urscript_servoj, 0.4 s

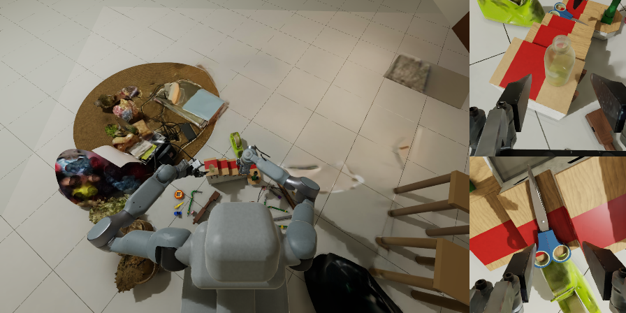R joints -12 67 -43 75 -52 27 -63, 530 -40 168, 20 14 -97, 14 98 17, 46. L joints 46 -22 8 -105 -41 29 31, 452 193 302, 38 -58 -73, -83 -56 1, 56. Camera 27 25 1453, 41 -1 -91, 0 -100 2
servoj([-0.2181, 1.1678, -0.7499, 1.3174, -0.9147, 0.4769, -1.1049]) # right
rq_move(140) # right
servoj([0.7965, -0.3805, 0.1455, -1.8412, -0.7173, 0.5013, 0.5397]) # left
rq_move(115) # left

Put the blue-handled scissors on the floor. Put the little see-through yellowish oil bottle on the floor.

servoj([-0.1685, 1.2521, -0.8605, 1.2328, -1.0483, 0.5347, -1.1215]) # right
rq_move(141) # right
servoj([0.7887, -0.3769, 0.1564, -1.8412, -0.7233, 0.4980, 0.5355]) # left
